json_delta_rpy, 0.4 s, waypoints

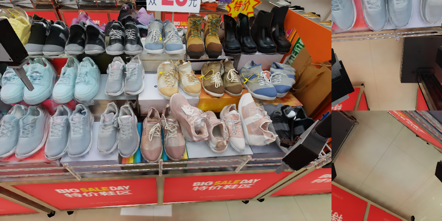R 388 -427 126, -2 2 -100, 63 -77 -3, 82. L 482 413 357, -4 0 -100, 1 -100 0, 82. Base. Head 0 47. Camera 141 -1 638, 68 -2 -73, 1 -100 3

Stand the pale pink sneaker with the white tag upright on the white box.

{"right": {"position": {"x": 0.8, "y": 1.0, "z": 0.5}, "rotation": {"roll": 0.1, "pitch": -0.2, "yaw": 0.2}}, "left": {"position": {"x": 0.2, "y": 0.5, "z": 1.0}, "rotation": {"roll": 0.1, "pitch": -0.1, "yaw": 0.0}}, "base": {"forward": -2.3, "left": -8.9, "turn_left": -1.0}}
